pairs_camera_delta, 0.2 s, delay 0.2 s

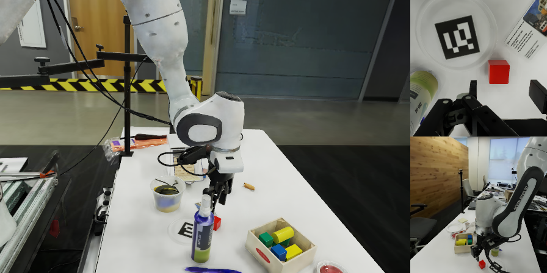R 33 213 840, -8 91 40, 53 -30 79, 67. Camera 607, 9 -91 -41

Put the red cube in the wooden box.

position x=+3 y=+36 z=+21 rotation rx=+0.0 ry=-0.4 rz=+0.2 grip=-1
